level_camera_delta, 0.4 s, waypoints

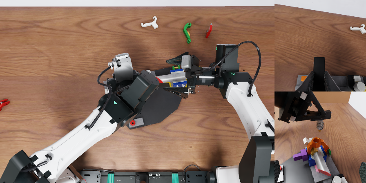R 105 691 291, -96 24 14, 13 -3 99, 94. L -53 696 311, -21 52 83, 97 0 24, 13. Camera 908, 0 95 32, 100 0 0

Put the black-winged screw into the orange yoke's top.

R501510493494500502501 L504516494500501503487
